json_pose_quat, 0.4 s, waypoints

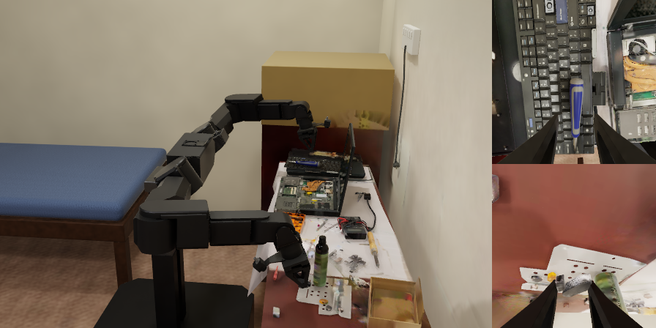R 506 -466 52, 33 8 -94, -20 98 1, 32. L 523 441 130, 28 -1 -96, -15 -99 -4, 37. Base. Camera 503 -1644 807, -12 93 -34, 99 12 0
{"right": {"position": [0.506, -0.466, 0.052], "rotation": [0.169, -0.097, 0.981, 0.024], "gripper": 0.032}, "left": {"position": [0.523, 0.441, 0.130], "rotation": [0.007, -0.987, 0.079, -0.143], "gripper": 0.037}, "base": [0.000, 0.000, 0.000]}

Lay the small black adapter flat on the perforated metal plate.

{"right": {"position": [0.507, -0.473, 0.029], "rotation": [0.161, -0.095, 0.982, 0.022], "gripper": 0.000}, "left": {"gripper": 0.038}}
